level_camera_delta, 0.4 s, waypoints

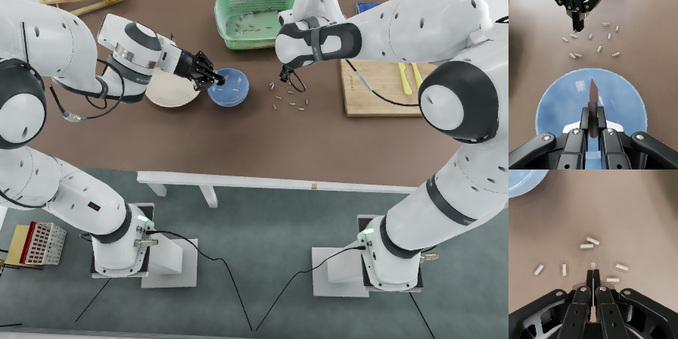R 97 871 660, -16 99 0, 38 6 92, 4. L -106 835 622, 76 65 3, 4 0 -100, 11. Camera 923, 0 93 37, 100 0 0

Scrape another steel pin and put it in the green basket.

R448472482502485518497 L500500500500500500489
